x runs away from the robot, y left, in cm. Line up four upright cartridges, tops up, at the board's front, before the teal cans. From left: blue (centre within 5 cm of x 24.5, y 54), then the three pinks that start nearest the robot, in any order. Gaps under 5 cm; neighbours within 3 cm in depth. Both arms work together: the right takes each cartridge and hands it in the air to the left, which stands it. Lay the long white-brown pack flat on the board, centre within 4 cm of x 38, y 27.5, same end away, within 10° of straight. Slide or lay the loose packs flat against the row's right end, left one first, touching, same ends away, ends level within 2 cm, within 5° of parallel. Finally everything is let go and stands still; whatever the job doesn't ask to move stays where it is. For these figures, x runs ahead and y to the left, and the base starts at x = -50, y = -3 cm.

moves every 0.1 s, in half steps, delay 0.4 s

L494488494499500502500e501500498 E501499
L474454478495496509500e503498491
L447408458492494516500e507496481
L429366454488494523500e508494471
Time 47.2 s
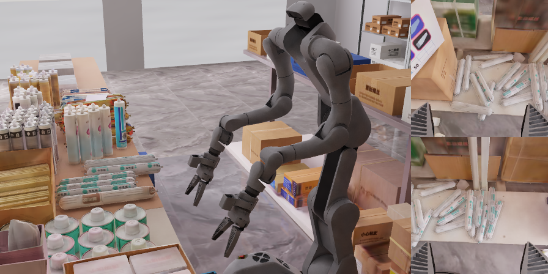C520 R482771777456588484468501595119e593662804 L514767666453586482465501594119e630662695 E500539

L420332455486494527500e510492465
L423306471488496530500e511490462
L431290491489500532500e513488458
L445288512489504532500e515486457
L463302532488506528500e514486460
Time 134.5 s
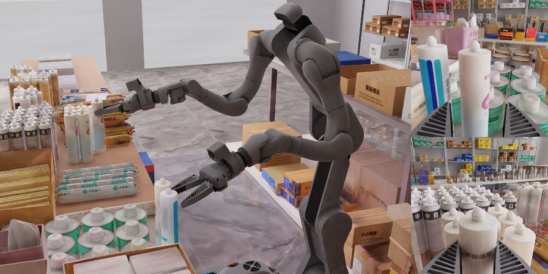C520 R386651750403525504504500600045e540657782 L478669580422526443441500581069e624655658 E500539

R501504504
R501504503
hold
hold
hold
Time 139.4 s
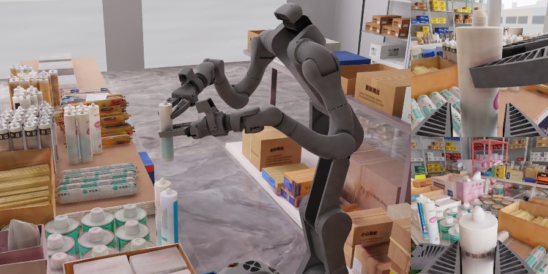C520 R464634681455526415412500547044e543658804 L463651682411526537538500593069e620650646 E500539

L500500500500500500464
L500500500500500500464
L500500500500500500482
L501500498500500500488
L501500498500500500488
L501500498500500500488
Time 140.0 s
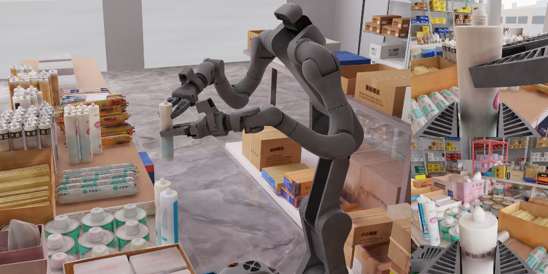C520 R464634681455526414412500547044e543658804 L463651682411526537538500592047e620650646 E500539

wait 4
R500498500499500502523
R500498500499500502523
R499500502500500500516
R499504502 L502496501
R499504502 L501496503
R499504502 L501496503
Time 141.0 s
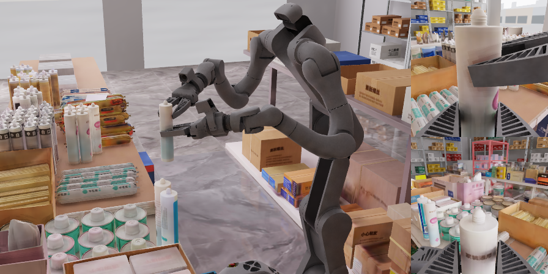C520 R464633681455525414411500546063e543658805 L463652682411526537538500592047e620650645 E500539

R499504502 L499494502
R499504502 L499496502
L499496502
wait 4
L495500488502496501490e501502503
L479506454501486503490e500504506
L461512404501470503490e496508511
L448522356501456503490e493512517
L453528322501446504490e492514520
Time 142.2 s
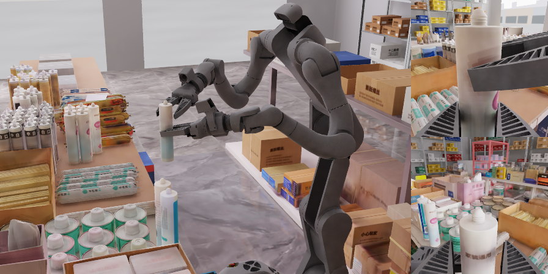C520 R464634681455525414411500547065e543658805 L462651681410526536537500593047e620650646 E500539

L467538297501440504490e491514522
L488548289501436503490e488514524
L511556290500436500490e487516523
L532558309501438498490e487514523
L548558333501444496490e487512523
